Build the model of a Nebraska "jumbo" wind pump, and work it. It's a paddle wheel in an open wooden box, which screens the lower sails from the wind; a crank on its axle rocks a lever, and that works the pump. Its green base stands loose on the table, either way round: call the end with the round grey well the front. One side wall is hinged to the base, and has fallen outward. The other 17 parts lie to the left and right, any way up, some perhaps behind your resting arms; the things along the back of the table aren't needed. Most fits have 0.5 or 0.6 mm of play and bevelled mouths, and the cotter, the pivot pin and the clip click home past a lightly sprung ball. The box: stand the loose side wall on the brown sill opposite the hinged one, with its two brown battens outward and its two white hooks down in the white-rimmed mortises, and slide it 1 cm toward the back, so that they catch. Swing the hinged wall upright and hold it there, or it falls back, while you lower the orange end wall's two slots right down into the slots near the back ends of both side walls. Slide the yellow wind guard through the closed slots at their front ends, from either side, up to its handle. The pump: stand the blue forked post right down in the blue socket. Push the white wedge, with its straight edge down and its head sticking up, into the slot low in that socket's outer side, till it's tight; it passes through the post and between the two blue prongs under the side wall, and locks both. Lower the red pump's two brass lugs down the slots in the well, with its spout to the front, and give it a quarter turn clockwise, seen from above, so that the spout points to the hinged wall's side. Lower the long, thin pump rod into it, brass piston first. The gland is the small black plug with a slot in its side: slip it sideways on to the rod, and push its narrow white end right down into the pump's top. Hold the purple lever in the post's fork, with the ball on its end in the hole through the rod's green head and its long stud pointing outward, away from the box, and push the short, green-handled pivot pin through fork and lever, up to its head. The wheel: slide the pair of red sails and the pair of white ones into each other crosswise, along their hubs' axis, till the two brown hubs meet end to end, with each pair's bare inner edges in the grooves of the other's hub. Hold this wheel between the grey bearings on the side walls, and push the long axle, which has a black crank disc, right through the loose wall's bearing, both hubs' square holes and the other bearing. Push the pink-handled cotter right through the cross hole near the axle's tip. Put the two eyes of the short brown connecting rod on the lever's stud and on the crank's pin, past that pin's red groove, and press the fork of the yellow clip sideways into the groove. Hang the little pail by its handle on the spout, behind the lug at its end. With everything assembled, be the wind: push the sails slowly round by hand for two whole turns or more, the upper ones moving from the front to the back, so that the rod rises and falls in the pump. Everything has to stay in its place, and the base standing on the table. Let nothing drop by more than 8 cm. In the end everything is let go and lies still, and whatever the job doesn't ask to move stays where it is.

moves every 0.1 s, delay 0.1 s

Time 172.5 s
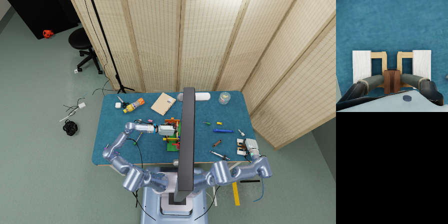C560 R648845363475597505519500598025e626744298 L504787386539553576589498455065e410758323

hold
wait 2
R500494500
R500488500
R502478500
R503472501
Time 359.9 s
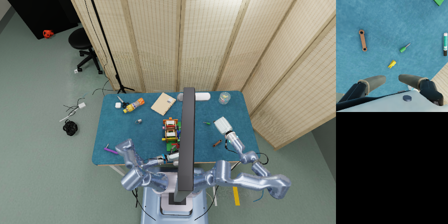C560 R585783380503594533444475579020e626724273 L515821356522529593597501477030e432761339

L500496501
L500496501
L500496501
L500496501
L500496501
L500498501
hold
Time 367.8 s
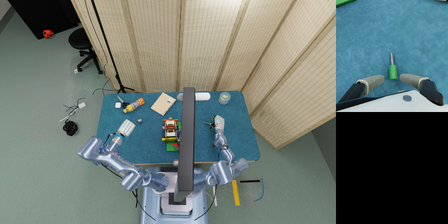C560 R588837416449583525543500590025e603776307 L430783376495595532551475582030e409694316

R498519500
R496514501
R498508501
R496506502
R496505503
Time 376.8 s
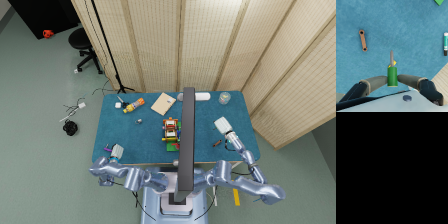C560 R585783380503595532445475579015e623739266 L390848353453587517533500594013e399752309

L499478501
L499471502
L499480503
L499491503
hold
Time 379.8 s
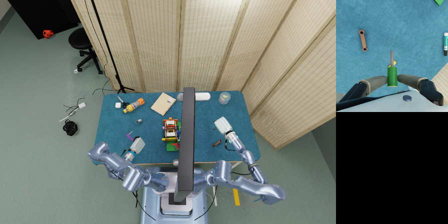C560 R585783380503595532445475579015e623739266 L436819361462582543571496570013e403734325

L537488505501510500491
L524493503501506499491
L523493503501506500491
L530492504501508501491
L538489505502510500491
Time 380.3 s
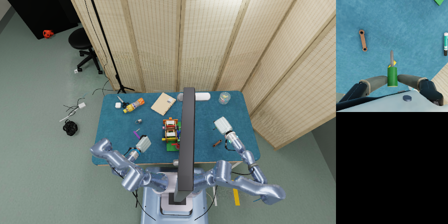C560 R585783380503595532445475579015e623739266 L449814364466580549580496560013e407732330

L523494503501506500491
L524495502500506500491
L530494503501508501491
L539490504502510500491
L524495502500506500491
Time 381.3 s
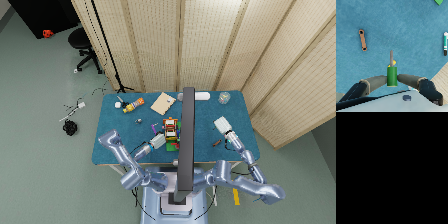C560 R585783380503595532445475579015e623739266 L478807369479577561593496537013e419727341

L530496504501508501491
L539493504502511501491
L525496502501507501491
L524497503501507500491
L530497504501508501491
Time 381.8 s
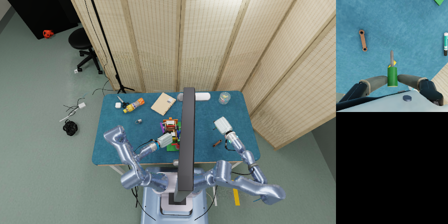C560 R585783380503595532445475579015e623739266 L492805371486575564597497524013e427723345

L538495505502510501491
L525497502501507500491
L522498502501506501491
L523499503501506501491
L526497503501507500491
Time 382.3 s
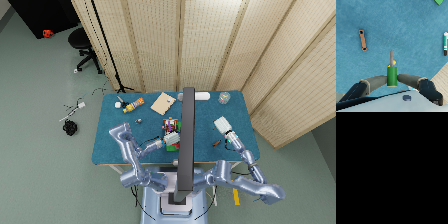C560 R585783380503595532445475579015e623739266 L504803373493574567599498513013e434720348

L520498502501506501491
L513499502501504501491
L511499501501503500491
L510500501
L510500501500502500491
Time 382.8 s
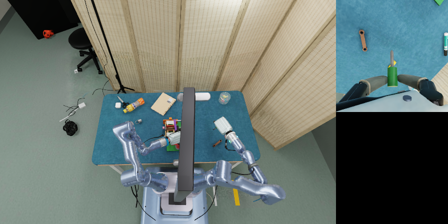C560 R585783380503595532445475579015e623739266 L512802374498573569600498505013e439718349

L509500501500503500491
L508499501
L508499501501502500491
L508499501500502501491
L505501500
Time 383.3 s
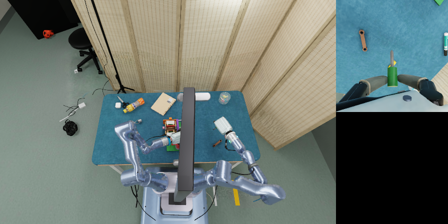C560 R585783380503595532445475579015e623739266 L516801375500572569600498502013e441717350

L503500501
hold
hold
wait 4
L499502500501503496491
L498505500503505493491
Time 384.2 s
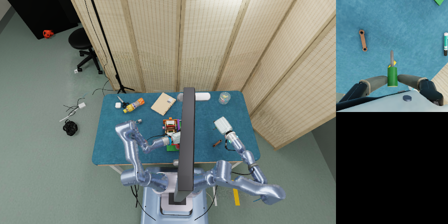C560 R585783380503595532445475579015e623739266 L517801375502572569600498500013e442717350

L496506501502503496491
L498503500
hold
hold
hold
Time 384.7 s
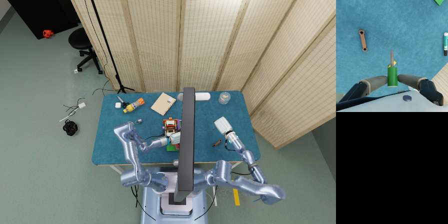C560 R585783380503595532445475579015e623739266 L516803375508571570600493496013e439722350

L499502500501500499491
L499504500
L499507500
L500507501
L499508502
L499508501
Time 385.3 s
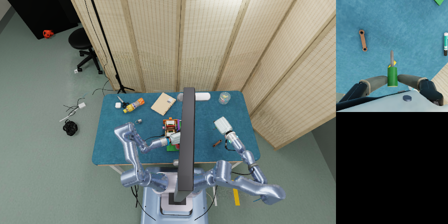C560 R585783380503595532445475579015e623739266 L516805376508570571600492496013e439724350

L499508501
L500507501
L500505501
L499502500
L499501499
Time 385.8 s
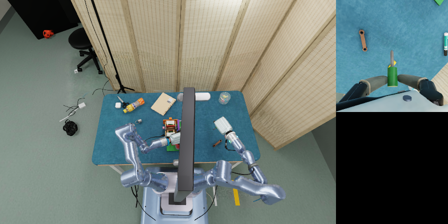C560 R585783380503595532445475579015e623739266 L516807376508570571600492496013e439727350

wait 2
L499502499500500499491
L499504499
L499505499
L500504499
L500503497
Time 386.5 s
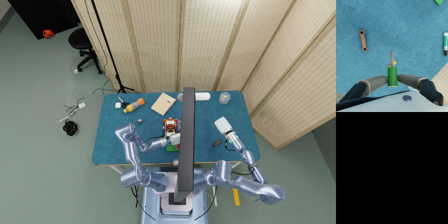C560 R585783380503595532445475579015e623739266 L516809376509570571600491496013e439728350

L500503495
L500503493
L499503493
L499502493
L499502493
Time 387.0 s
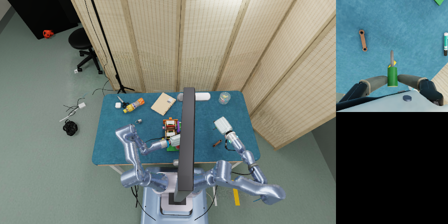C560 R585783380503595532445475579015e623739266 L516810374509570571600492496013e439730350

L500502495
L500501498
hold
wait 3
R497502501497502502490
R494504503494504503490
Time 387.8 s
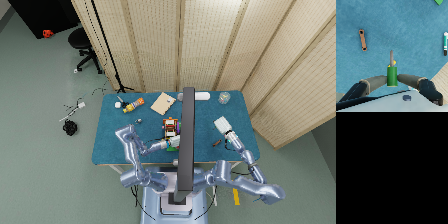C560 R585783380503595532446475580015e623738267 L516810372509570571600491496013e439731350

R490505505490505505490
R487506506488507506490
R486507506486508506490
R485507505486508506490
R485506505486508506490
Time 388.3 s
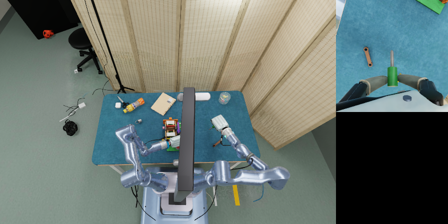C560 R578786383494599510460488591015e626719286 L516810372509570571600491496013e439731350

R484506504486508507490
R483506503486508507490
R483505503486508507490
R482504503485508507490
R482503503486509507490
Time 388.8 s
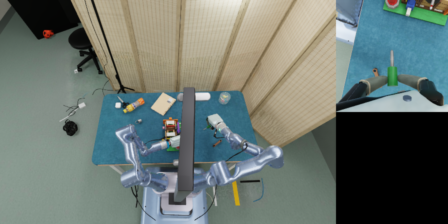C560 R570790384480597485474509596015e620704305 L516810372509570571600491496013e439731350

R480501502486509507490
R479501501486508508490
R478500502486508508490e479486522
R477500501486509508490
R475499501486510509490
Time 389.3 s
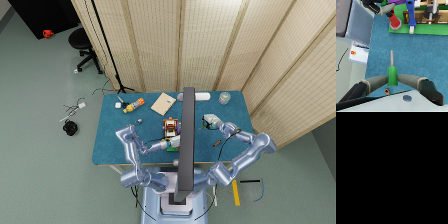C560 R561791384467588468485529595015e610695317 L516810372509570571600491496013e439731350

R475499500485509509490
R474498500485510509490
R473498500485511509490
R473498498485509509490
R473496499486509509490
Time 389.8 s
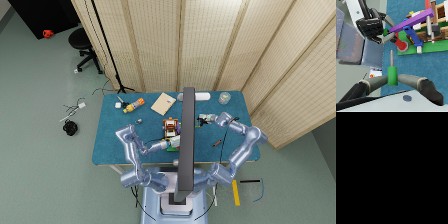C560 R549790384449572454494551586015e603695326 L516810372509570571600491496013e439731350

R483497499491506505490
R486497499492504504490
R486497499492504504490
R484497500492505505490
R487498499494503504490
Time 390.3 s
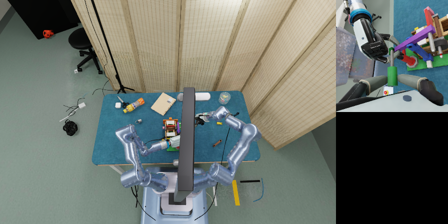C560 R539788383437557448497565576015e600699333 L516810372509570571600491496013e439731350

R490498499495502503490
R492498499496502502490
R492497500496502502490
R492497500496502502490
R491498500496502502490
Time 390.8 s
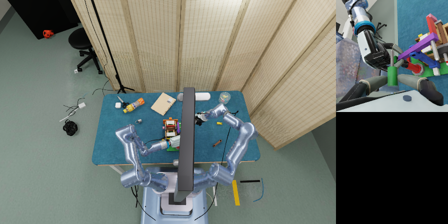C560 R536787383432551447498571571015e599702335 L516810372509570571600491496013e439731350

R494499499497502502490
R497499499
hold
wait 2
R500511500
R500523500
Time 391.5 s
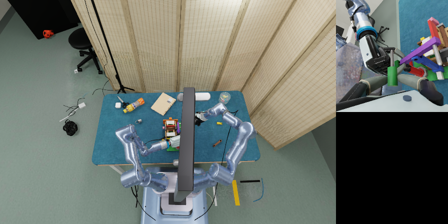C560 R534788384430548447498572569015e598704337 L516810372509570571600491496013e439731350

R500530499
R500528499
R500523499
R500519499
R500515499
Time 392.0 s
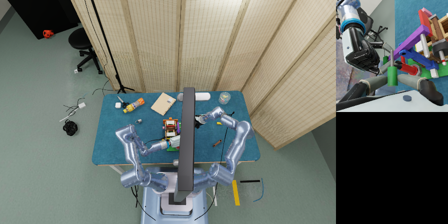C560 R534799383430548447498572569015e598709339 L516810372509570571600491496013e439731350

R500512499
R501510500
R501509500
R501509500
R500509500
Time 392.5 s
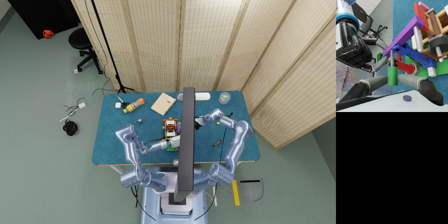C560 R534804383431548447497573569015e598711340 L516810372509570571600491496013e439731350

R500508500
R500505501
R501503501
hold
hold
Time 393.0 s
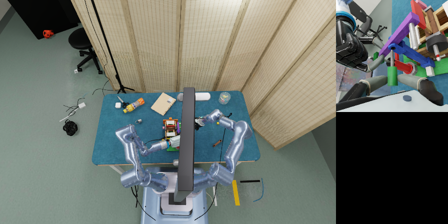C560 R534807383430548447498573569015e597713341 L516810372509570571600491496013e439731350

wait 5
R499499500500499496490
R498499500500497492490
R497498500500497494490
hold
hold
hold
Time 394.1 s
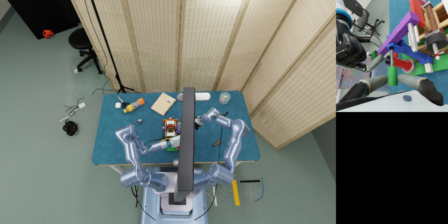C560 R533807383435553445501572569015e593711343 L516810372509570571600491496013e439731350

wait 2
R498500499500501501490
R496500499
R494500499
R494500500
R492500500
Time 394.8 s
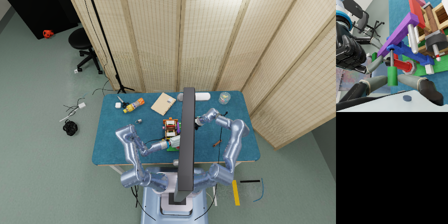C560 R532807383434553446501573569015e593711343 L516810372509570571600491496013e439731350

R493500500
R493500500
R494500500
R496500500
hold
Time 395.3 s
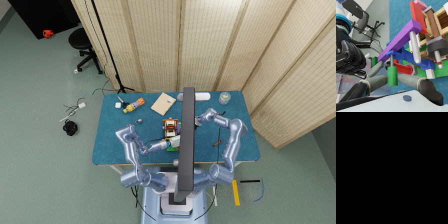C560 R529807383434552446501573569015e591711344 L516810372508570571600492496013e439731350

hold
hold
R497500500
R494500500499500501490
R491500500
R491500500
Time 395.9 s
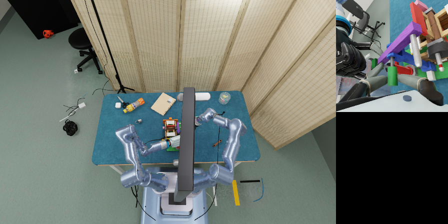C560 R528807383434552445501573568015e590711345 L516810372508570571600492496013e439731350

R494499500
R495499500
R494500500
R495500500
R494499500500501501490
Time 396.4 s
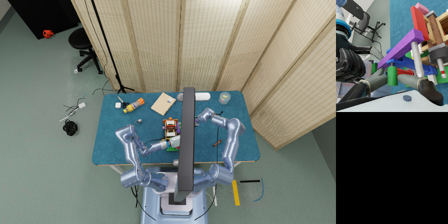C560 R525807383434552445501573568015e588712345 L516810372509570571600492496013e439731350

R492499500
R493499500
R494500500
R495500500
R495499500
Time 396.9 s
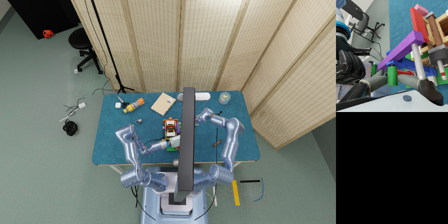C560 R524807383434552446502573568015e587712346 L516810372508570571600492496013e439731350

R495499500
R495499500
R496499500
R496499500
R496499500
R496499500
R496499500
R497499500
R497499500
R497499500
R497499500
R497499500
R497499500
R498499501
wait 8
R499500500500500500516 L500500500500501499516
R499500500500500500516 L500500500500501499516
R499500500500500500512 L500501500500501500512
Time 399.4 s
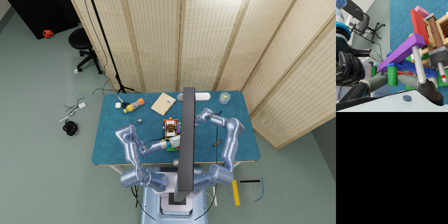C560 R523807383433551446501573568017e587712346 L517810372510570571599490495015e439731350

R501501499 L496504501
L496504501
L496504501
R506497502 L496499499
R511494506 L495493496
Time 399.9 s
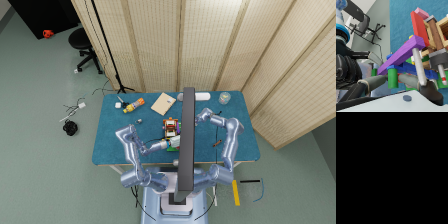C560 R523807383434551445501573568020e588712346 L517809372511570571599490494018e438729350

R516489512 L495485493
R520486515 L494480493
R515492509 L495488497
R508498503 L496498501
R504501499 L496504502
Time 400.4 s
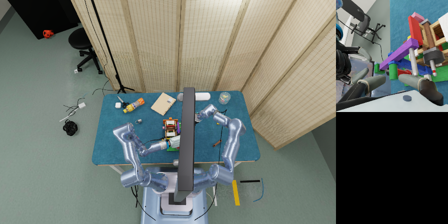C560 R527802388433551446500573568021e590712345 L517801368511570571599489494018e437724350

R504501499 L496504501
R504501499 L496504501
R504501499 L496504501
R504501499 L496504502
R504501499 L496504502
R503501500 L496504502
R502501500 L496504502
L496504502
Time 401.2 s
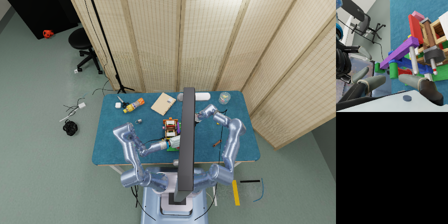C560 R528802388433551446501573568021e590712345 L517801369511570571599490495018e437724349

L496505501
L497504501
L498503501
L498503501
L498503500
L498502500
L498502500
L498502500
L499502500
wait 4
R510503498503497499505 L484498501498495498500
R519507496506495498505 L470494503496490496500
R516506498505496498505 L474494503496492497500
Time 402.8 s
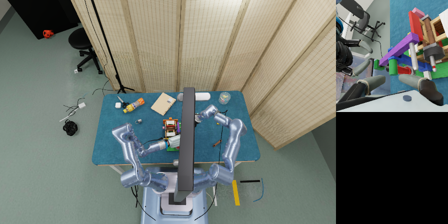C560 R532804387436554445499571571022e592711343 L511801369508572569599488501018e434724348

R517505498506495497500 L475493504496492497500
R522507497508493497500 L469492504496490496500
R527509496508493497500 L466492505496489496500
R528509496509493496500 L466492504495489495500
R528508496510492496500 L465491504495489495500
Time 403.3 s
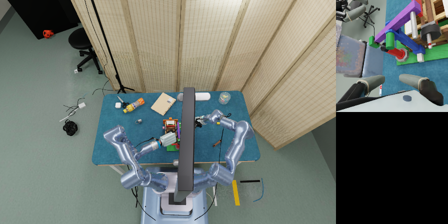C560 R543808386446565447495561579023e599709338 L497798370502577564597482518018e424721343

R527508495509492496500 L466492505496490496500
R527509496509492496500 L466491505496490496500
R527509496510491496500 L464490504496489496500
R525508495509491496500 L466491504496489496500
R525509494509491496500 L466492504496489496500
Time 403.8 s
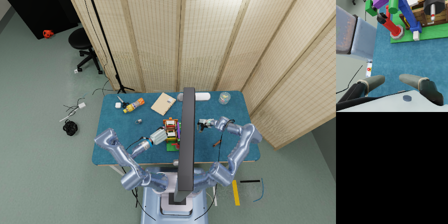C560 R556812384457576451488549586023e606708332 L481794372498582558591477535018e415717337

R525510495510491496500 L464491504496489496500
R524509495509491496500 L466491504496490496500
R521510495509491496500 L466491505496490496500
R521510495510491497500e524526471 L464491505496489496500
R520510494509492497500 L465491505497489497500
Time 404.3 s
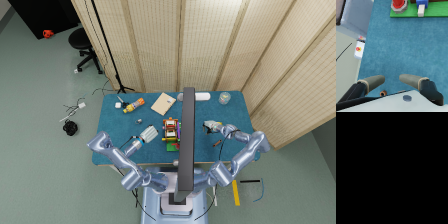C560 R570818382473587460475534591023e617716321 L463791373496587549579473555018e410710329

R519511494509493497500 L465491505496490497500
R518511494509491497500 L464491505495489496500
R518511493508492498500 L465491505497490497500
R519511494509493497500 L465491504497490497500e495484482
R518513493510492497500 L463491504496489497500
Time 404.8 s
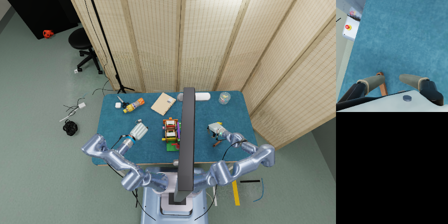C560 R580823380483594470465523591023e625727308 L449787374495591541567473569018e408702322

R516512493509493497500 L465491504496490498500
R518513492510492497500 L466492504496490497500
R517513493510491497500 L468493504496491497500
R515512492508493498500 L472494504497492499500
R511509494508494498500 L485496502499496500500
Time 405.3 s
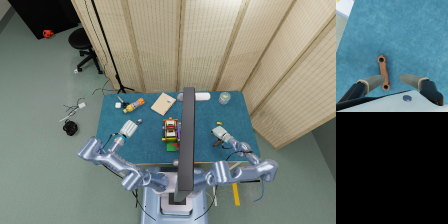C560 R591830376494599485452510587023e627740292 L432783376495595532551475582018e408695316

R509508494507494498500 L495498501
R508507494505495499500
R506505496505496500500
R503503498504498500500
R502502498503498500500
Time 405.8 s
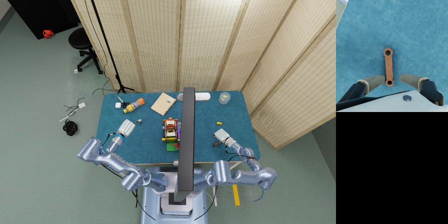C560 R596834373498600494445504584023e625747285 L430783376495595532551475583018e409694315

R502502499503497499500
R504503498503497499500
R503503497503497500500
R503502498503498500500
hold
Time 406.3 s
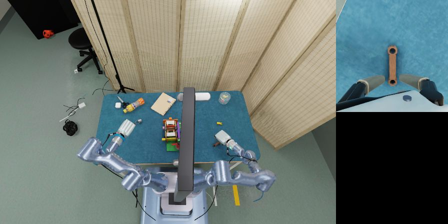C560 R598836372500600499441501581023e624750282 L430783376495595532551475582019e409694315

hold
R498499501
R499499501
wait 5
R499509501
R499518500
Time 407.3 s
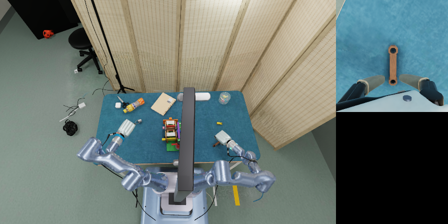C560 R598837372500600500441500581023e624752282 L430783376495595532551475582019e409694315

R498520500
R497516499
R498509500
R498508500
R498508500
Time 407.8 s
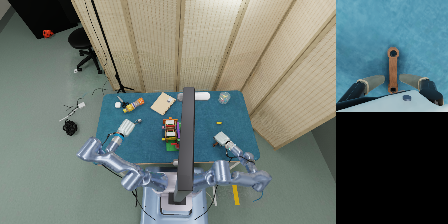C560 R598844372500600500442500581023e621757283 L430783376495595532551475582019e409694315

R498508499
R499508499
R499508500
R498508500
R498506500
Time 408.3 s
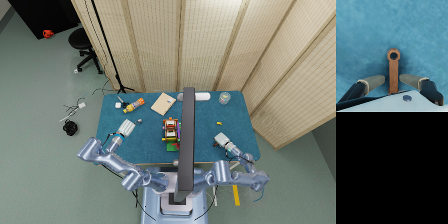C560 R598847372500600500442500581023e620759284 L430783376495595532551475582019e409694315

R498503499500499500474
R499501499500499500474
R498501500500500500491
R499501500500500500491
R499500500500500500491
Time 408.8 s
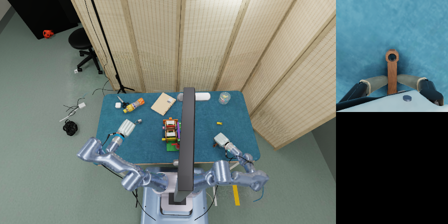C560 R598848372500600500441500581012e620760284 L430783376495595532551475582019e409694315

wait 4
R500494499
R500488499
R501480500
R502475500
R502483500
